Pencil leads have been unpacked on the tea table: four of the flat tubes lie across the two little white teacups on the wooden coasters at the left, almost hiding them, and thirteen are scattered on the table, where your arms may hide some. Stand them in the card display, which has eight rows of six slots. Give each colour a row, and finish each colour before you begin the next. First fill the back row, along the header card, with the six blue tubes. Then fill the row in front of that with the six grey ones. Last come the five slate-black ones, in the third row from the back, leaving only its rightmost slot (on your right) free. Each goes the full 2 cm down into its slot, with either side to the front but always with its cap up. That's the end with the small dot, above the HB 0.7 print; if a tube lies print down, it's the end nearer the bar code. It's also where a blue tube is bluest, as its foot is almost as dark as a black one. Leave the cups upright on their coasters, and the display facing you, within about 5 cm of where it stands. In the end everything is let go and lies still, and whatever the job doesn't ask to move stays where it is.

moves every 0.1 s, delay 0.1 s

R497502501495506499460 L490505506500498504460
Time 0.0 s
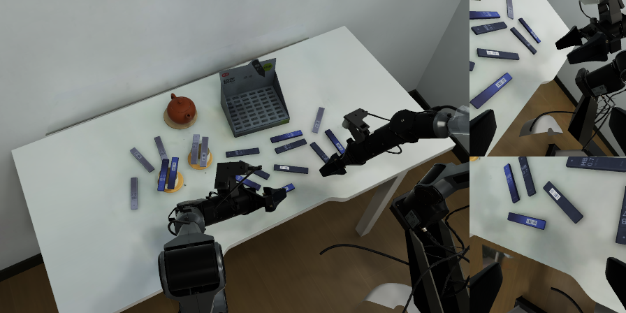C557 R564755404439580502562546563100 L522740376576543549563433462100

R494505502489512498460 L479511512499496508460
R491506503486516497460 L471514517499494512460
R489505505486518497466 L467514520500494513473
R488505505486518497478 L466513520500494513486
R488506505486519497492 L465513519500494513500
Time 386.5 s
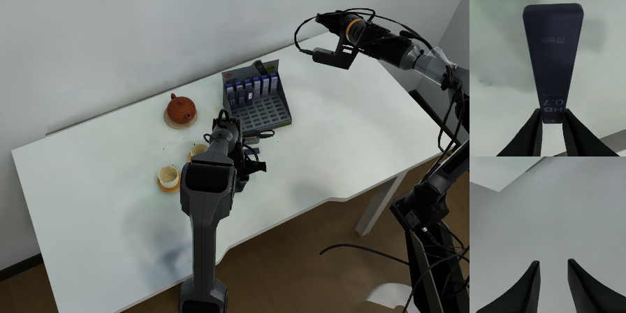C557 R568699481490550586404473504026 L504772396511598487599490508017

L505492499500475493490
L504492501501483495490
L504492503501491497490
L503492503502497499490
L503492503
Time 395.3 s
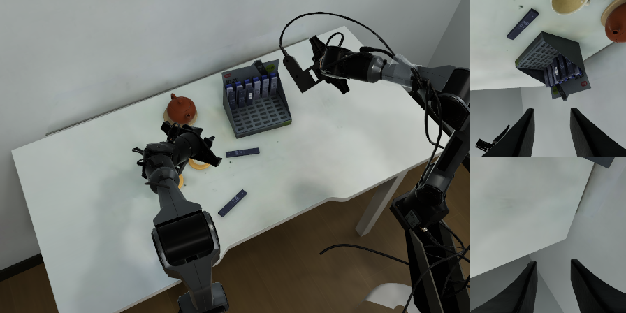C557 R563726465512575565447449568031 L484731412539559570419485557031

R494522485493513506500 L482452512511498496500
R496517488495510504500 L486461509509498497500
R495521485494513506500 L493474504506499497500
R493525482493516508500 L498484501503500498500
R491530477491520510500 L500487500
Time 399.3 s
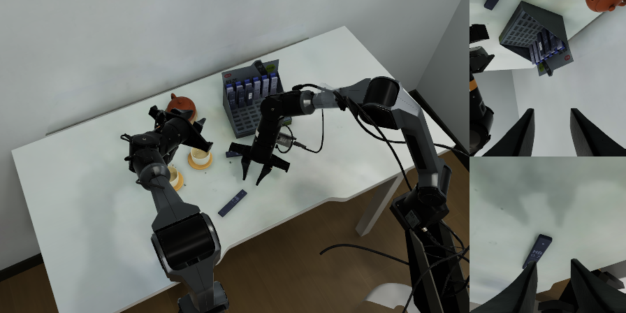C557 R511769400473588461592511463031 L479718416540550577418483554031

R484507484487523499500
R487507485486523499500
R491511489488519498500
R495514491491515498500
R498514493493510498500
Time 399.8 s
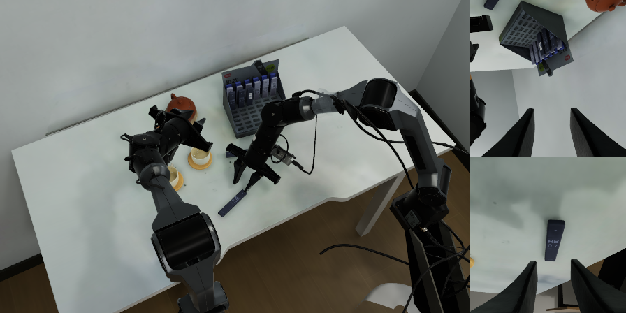C557 R505770396461582458577505436031 L479718416540550577418483554031

R500514494496505498500
R501514494497502498500
R502515495
R502515495
R502513495
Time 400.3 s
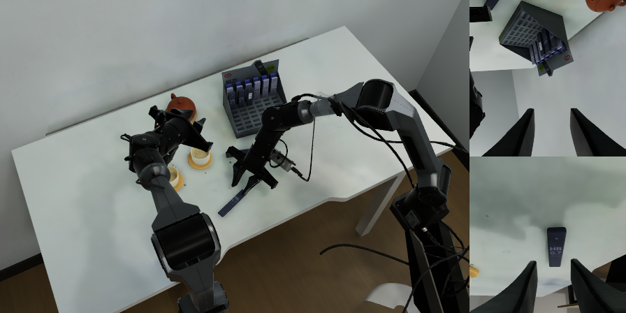C557 R504774396459581458573502431031 L479718416540550577418483554031

R502510495
R503508495
R503507495
R503507495
R503506495
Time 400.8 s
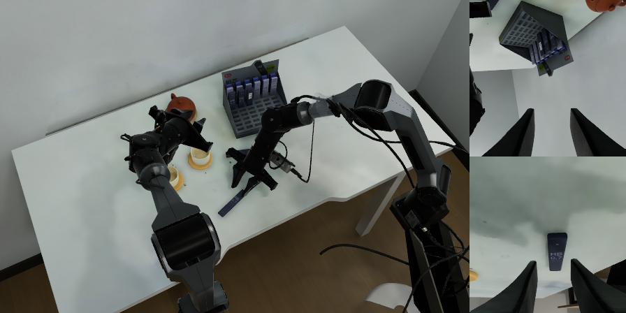C557 R504775396459581458573502431031 L479718416540550577418483554031

R503505495
R501503496
R500501498
hold
hold
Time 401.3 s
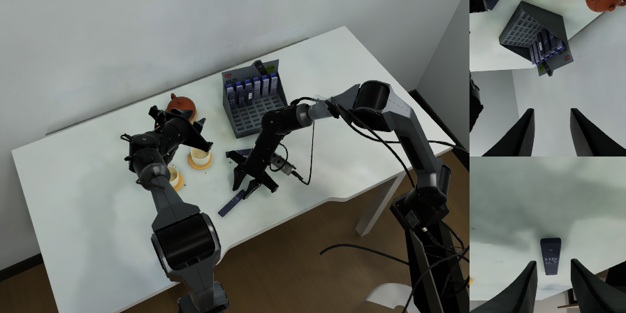C557 R505777394460581457573500431031 L479718416540550577418483554031

hold
R500503502
R501506503
R501508504499500501500
R501508506
R501506505
R502506505
R501506504
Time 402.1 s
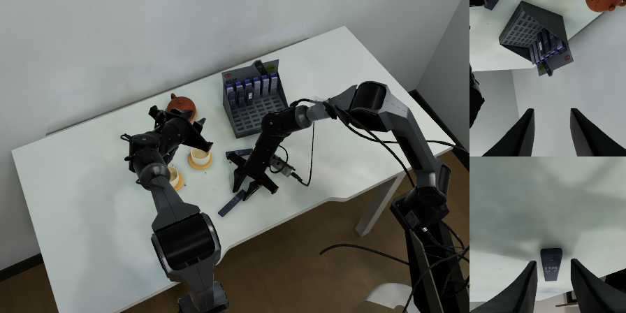C557 R505779394459580456573500432031 L479718416540550577418483554031

R501505503
R501503503
R502502503
R502502503
R502502503
R502502503
R502502503500501499478
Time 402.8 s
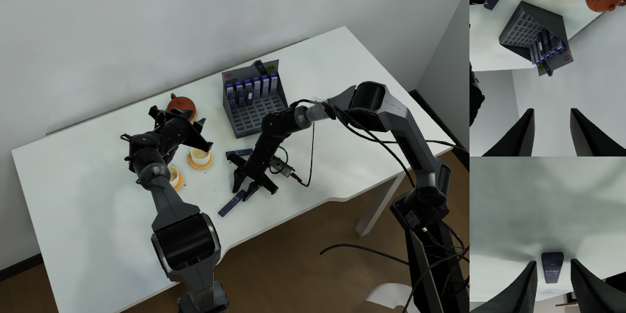C557 R505780394459580456573500432031 L479718416540550577418483554031

R501502502500501499478
R501502501500500500488
R502502500500500500493
R501502500500500500493
R501502500500500499493
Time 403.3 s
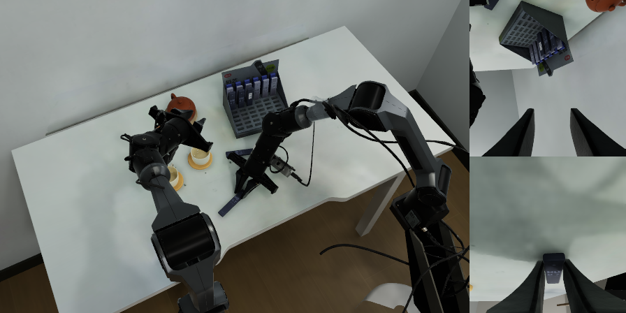C557 R505780395458580456573500431017 L479718416540550577418483554031

R501502500
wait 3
R501492500
R501483500
R502476502505499502490
R501470504509497506490
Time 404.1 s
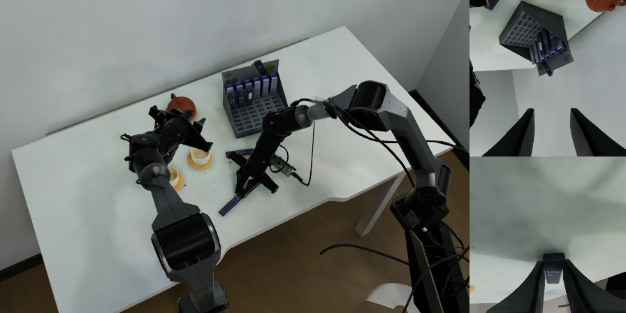C557 R506780396460581457572499431017 L479718416540550577418483554031

R502468511515496510490
R502470517519496512490
R505473522522496513490
R507474526523496513490
R507475529523495513490
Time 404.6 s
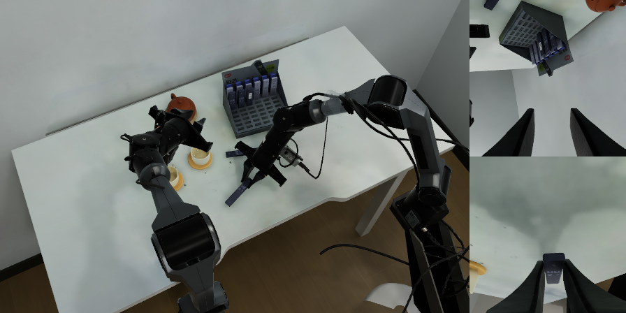C557 R510773401454584472574519436017 L479718416540550577418483554031

R508475532524495512490
R508477534524496511490
R508477535525497510490
R508476535525498509490
R508475535525498509490
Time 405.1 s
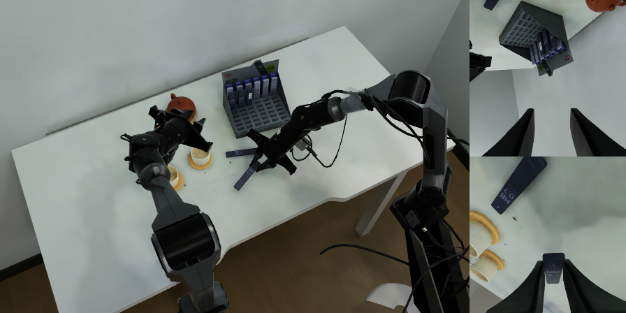C557 R515769413446584495575545452017 L479718416540550577418483554031

R507472535525498508490
R507471535526498507490
R507469535526498506490
R508467535526498505490
R508467534526499504490
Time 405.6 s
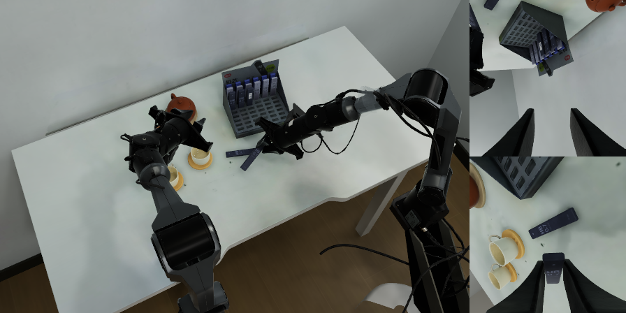C557 R520763425441578519573562472017 L479718416540550577418483554031

R508467533527499502490
R507469532527500500490
R506470532527500499490
R506473531526501497490
R505475529525501496490
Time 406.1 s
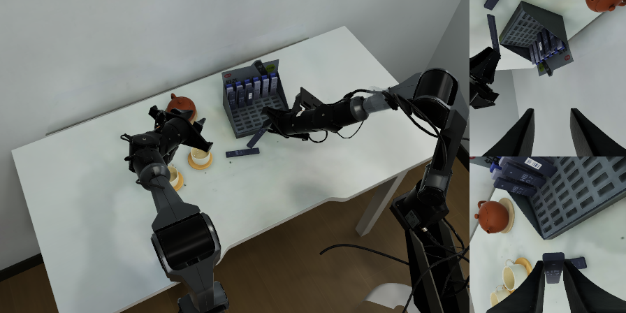C557 R524756438442569543575566495017 L479718416540550577418483554031

R504477527525501495490
R505480526525502494490
R505483525524502492490
R504485524524502491490
R504484524523503490490
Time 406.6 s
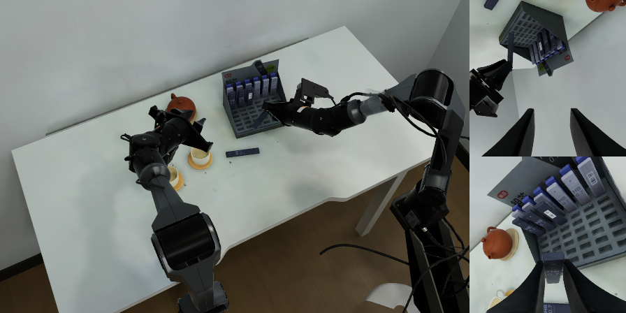C557 R527751449449557564581557515017 L479718416540550577418483554031

R503482523523503491490
R501479523524503491490
R500477522524504492490
R498477518524503491490
R498477516524503491490
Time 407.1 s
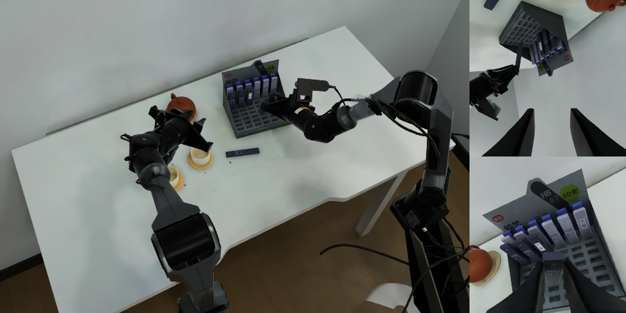C557 R529749458459543581589537525017 L479718416540550577418483554031

R494484515519502493490
R491491516514502496490
R488497517509501499490
R488499517506500500490
R491497514504500501490
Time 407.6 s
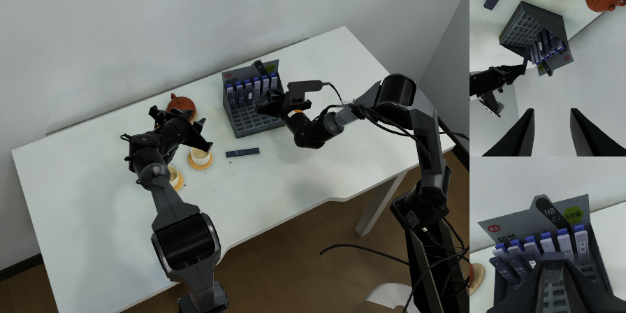C557 R527750463464531588593523530017 L479718416540550577418483554031

R493496512503500502490
R494496509502501503490
R494496508502501503490
R495494507502501503490
R496494507503500503490
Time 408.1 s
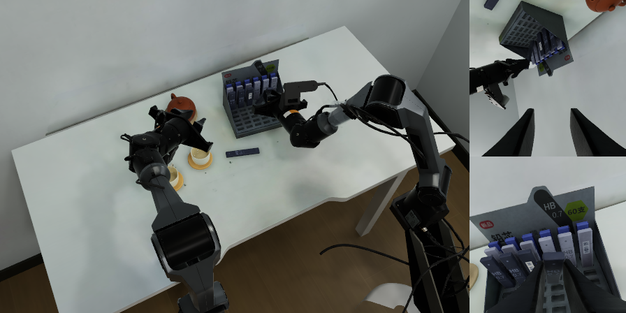C557 R526754466464531588593522530017 L479718416540550577418483554031

R496494507503500503490
R496495507503501503490
R496494507503501503490
R496491506503501503490
R496488505503501503490
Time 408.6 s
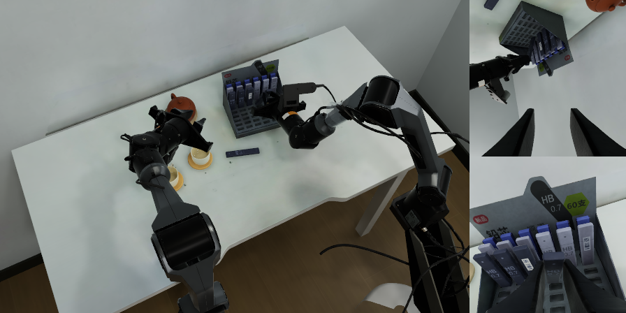C557 R525756467464530588593522531017 L479718416540550577418483554031

R497488504502501503490
R497488504502501503490
R497488504502501503490
R497488504502501503490
R498490503
R500492502
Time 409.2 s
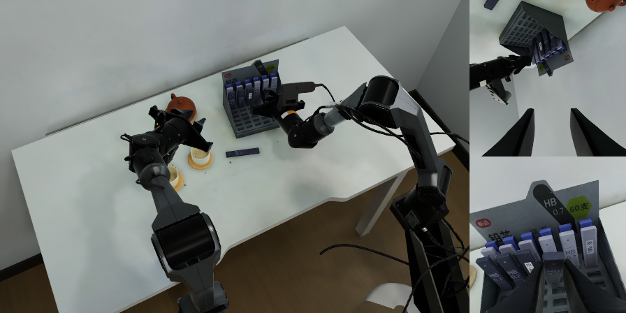C557 R524755468463529588592523531017 L479718416540550577418483554031

R501494502
R500495501
R500495501
R500496500
R500498500
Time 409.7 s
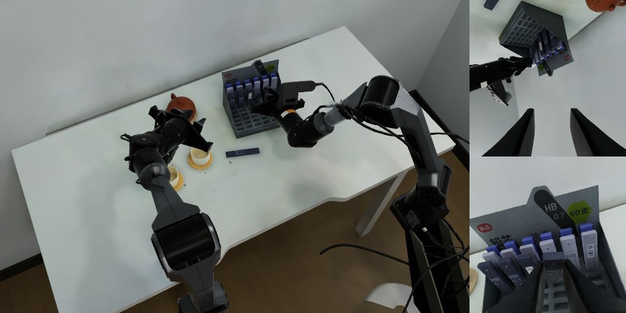C557 R524754468464528589592523530017 L479718416540550577418483554031

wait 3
R500505502500500499490
R499510505500501498490
R499512504
R499516501499500497490
R501515498498499496490
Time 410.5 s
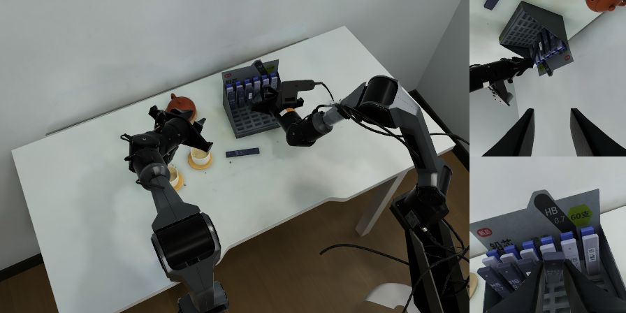C557 R524754470464527589593524530017 L479718416540550577418483554031

R501513497498499497490
R501510496499499497490
R501509495498499497490
R502509494498498497490
R503510493498498497490
R504509492498498497490
R503507491498498497490
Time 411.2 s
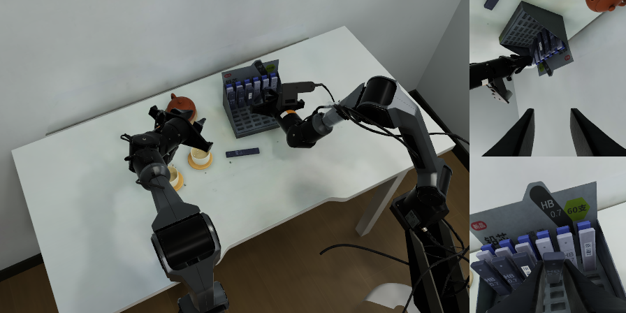C557 R525756469465529589593522529017 L479718416540550577418483554031

R504505493499498498490
R504504495499499498490
R505505498
R505505500
R506508499498500496490
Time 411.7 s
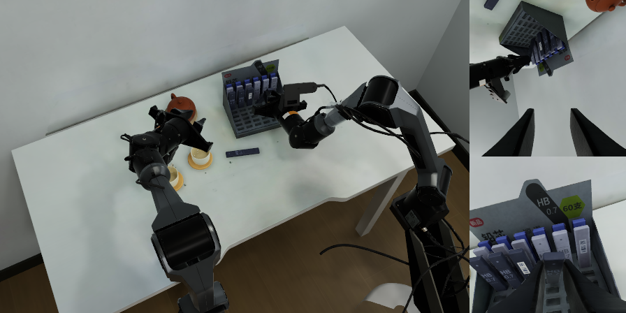C557 R526756468465529589593521529017 L479718416540550577418483554031

R506511498497500495490
R504511498496499493490
R502511498494498492490
R499510498493498492490
R498510499493498492490
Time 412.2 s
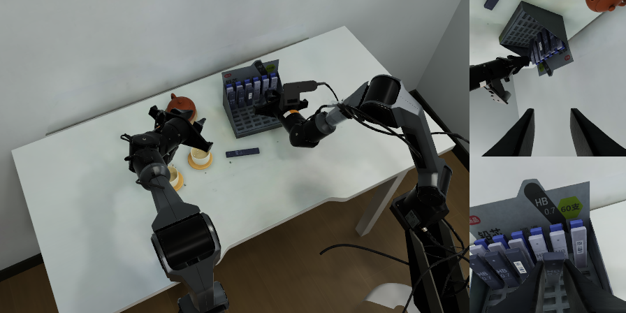C557 R527756469466532589594517529017 L479718416540550577418483554031

R497511499493498493490
R497511498492497493490
R497508500493498495490
R497505501494498496490
R497506500496498498490
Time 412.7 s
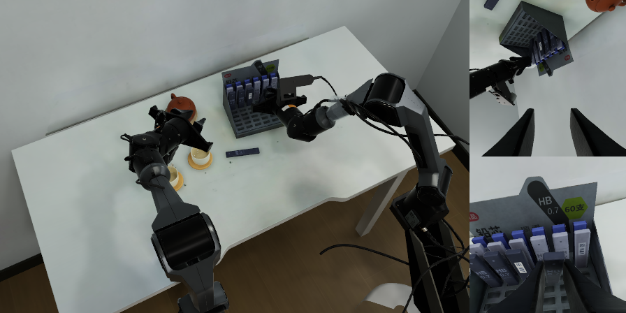C557 R526756470468539586595513530017 L479718416540550577418483554031

R498507499497498498490
R499507498497498499490
R499507497497498499490
R498507497497498499490
R498507497498499498490
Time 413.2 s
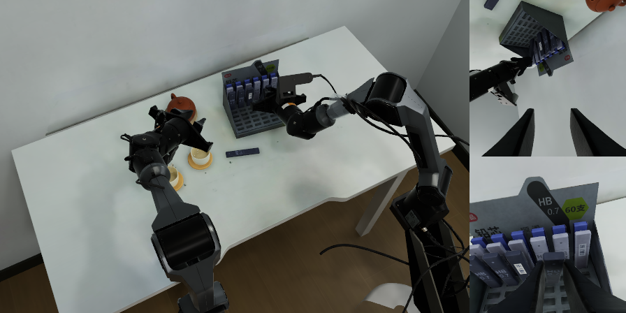C557 R526756470468540586595513530017 L479718416540550577418483554031

R498506497498499498490
R499506497
R499506498
R499506498
R499505498
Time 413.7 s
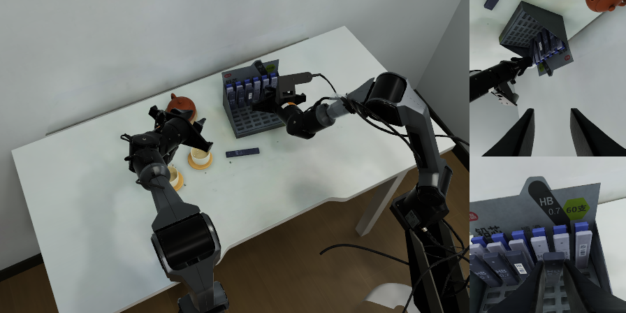C557 R525756470468541586595512530017 L479718416540550577418483554031

R500505498
R500505498
R500505498
R501504499
R501503499
R501503499
R501503499
R501503500
R501503500
R501502499
R500502499
R500502499
R501502500
R501502500
R501502500
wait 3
R498498503498499497490
R496494507496499494490
R493494508494498492490
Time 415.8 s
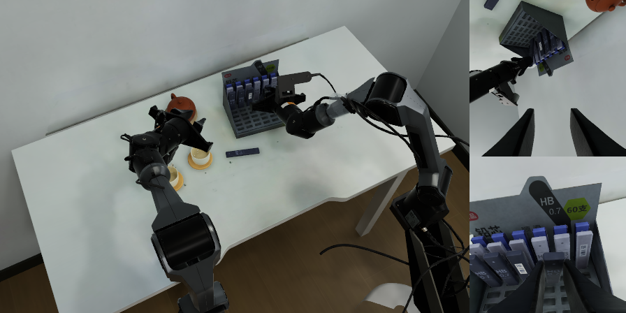C557 R525756470468542585595511530017 L479718416540550577418483554031

R493494508492498491490
R496495506494499494490
R496496505495499494490
R496497505495499493490
R496496505496499494490
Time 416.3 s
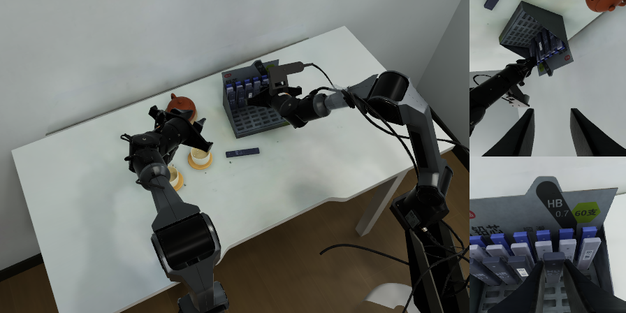C557 R523756473472553580595504530017 L479718416540550577418483554031

R497497504497499496490
R500497503
R501497502
R501497502
R501497502
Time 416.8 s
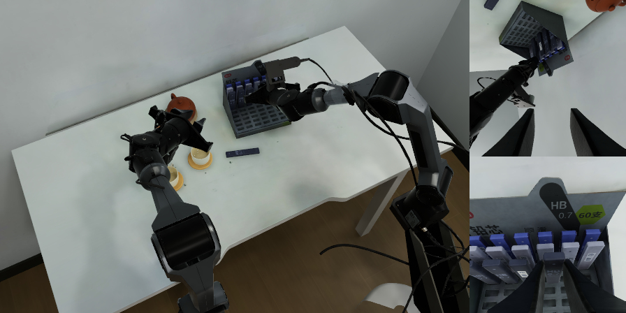C557 R522756473474558577595502531017 L479718416540550577418483554031

R501497502
R501497502
R501497502
R501497501
R500498501
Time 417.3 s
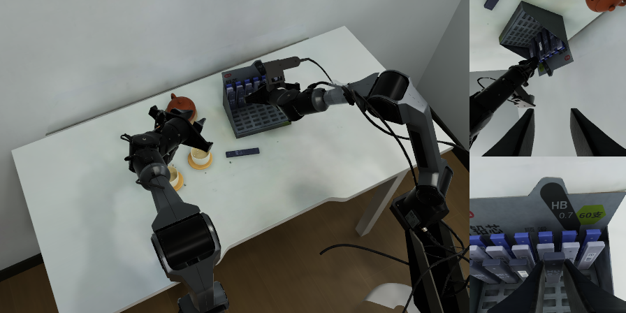C557 R522756473474558577595502531017 L479718416540550577418483554031

R500498501
R500498501
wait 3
R500496501
R500494501
R500491501
R500488501
R500485501
R500482501
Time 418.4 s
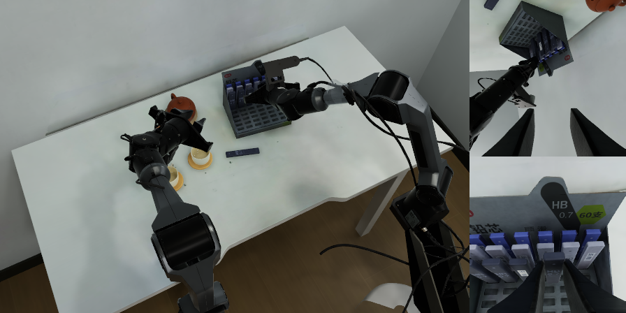C557 R522756473474559576595500531017 L479718416540550577418483554031

R500480501
R499477502502501502490
R502479502507502506490
R505481502512504510490
R504483497514502515490
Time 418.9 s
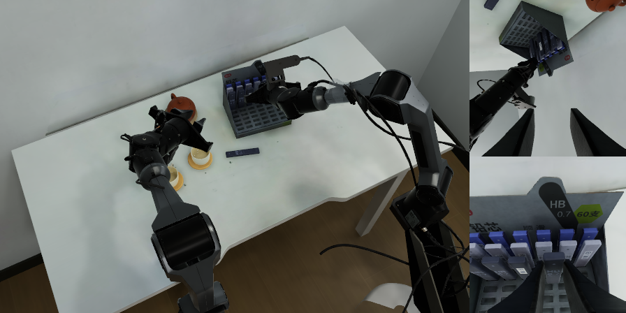C557 R523755473475559577595501531017 L479718416540550577418483554031

R500484493514500517490
R499485494514500517490
R500486496514502515490
R501487499512503512490
R501489498511502511490
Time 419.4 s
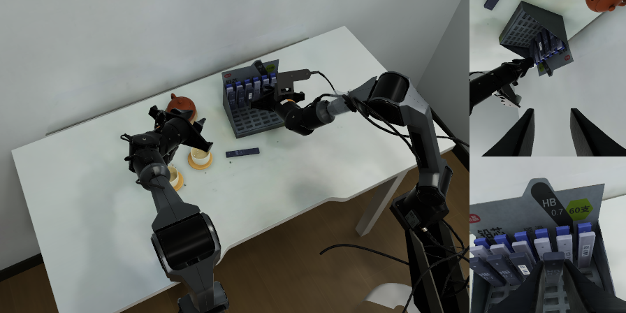C557 R525755470468543585595513529017 L479718416540550577418483554031

R499490496511500511490
R498490494511499512490
R497490496509499509490
R497490498507500507490
R498489500505500504490
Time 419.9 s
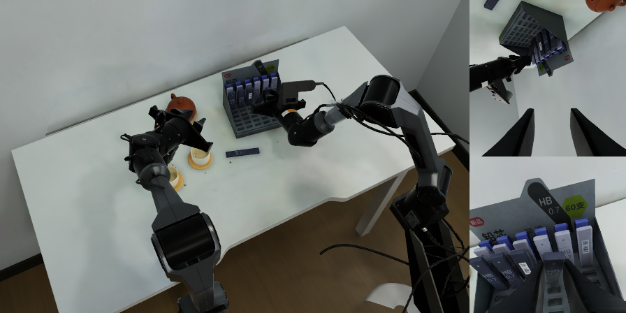C557 R525756469465532588593521529017 L479718416540550577418483554031

R498489500504499503490
R498489500504499502490
R498489500504499502490
R499489501504500502490
R499489501504500502490
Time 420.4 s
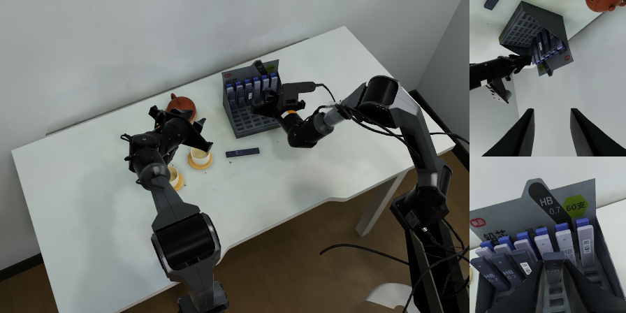C557 R525756468465530589593522529017 L479718416540550577418483554031

R499490501503500502490
R499492500
R499495499
R499495500
R499496500
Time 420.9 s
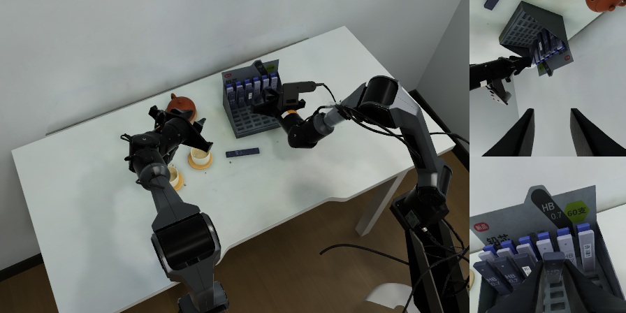C557 R525755469464528589593522530017 L479718416540550577418483554031

R500496500
R500497500
R500498500
hold
hold
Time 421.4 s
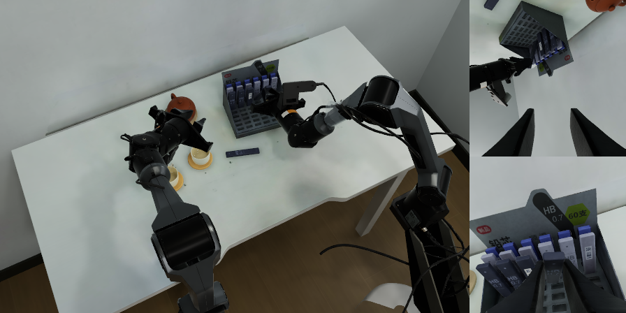C557 R525754469464527589593523530017 L479718416540550577418483554031

hold
R499505502
R497509505499500499490
R497512504
R497515503499500498490
R498514500
R498511499499500498490
R499507499
